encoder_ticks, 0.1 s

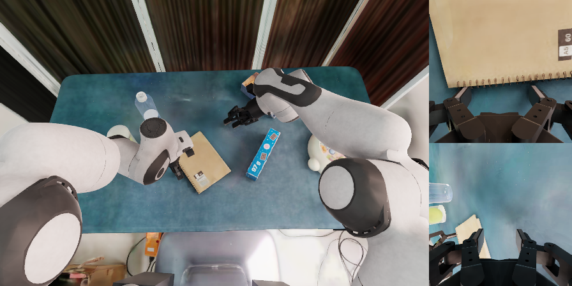R joints -15 53 25 -88 31 125 -76, 657 -46 51, -15 70 -70, 15 -69 -71, 45. L joints 2 23 -10 -139 15 162 -9, 474 168 10, 1 1 -100, -83 -55 -1, 80. Camera 199 -22 869, 41 4 -91, 7 -100 -2
1880,2650,2331,1050,2399,3472,1188,45,2074,2311,1930,461,2216,3892,1940,80

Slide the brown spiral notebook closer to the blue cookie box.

1880,2650,2331,1050,2399,3472,1188,45,2092,2336,1902,510,2218,3860,2008,80
